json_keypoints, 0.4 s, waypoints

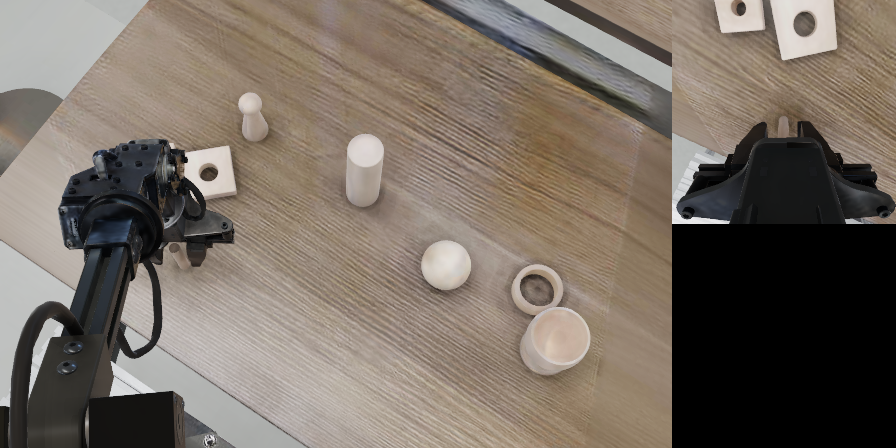R 182 132 44, 1 0 -100, 50 -87 0, 25. Camera 59 -96 748, 28 17 -95, 53 -85 0
{"arm": {"points": [180.8, 132.3, 164.2, 170.3, 151.6, 44.1, 192.8, 112.7, 44.3]}}

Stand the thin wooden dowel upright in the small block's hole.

{"arm": {"points": [182.8, 134.7, 162.1, 171.0, 150.7, 42.0, 191.5, 115.5, 42.2]}}
